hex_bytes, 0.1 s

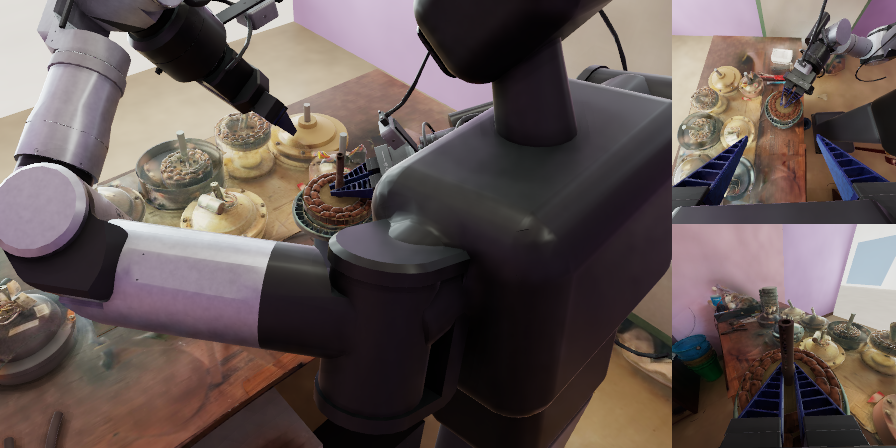R -1 642 791, -97 21 -11, -11 0 99, 16. L -94 442 710, 47 77 43, 68 0 -74, 102. Camera 862, 0 68 74, 100 0 0

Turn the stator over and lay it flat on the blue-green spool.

7C580880B8017F7800FFF80080080080080080000C
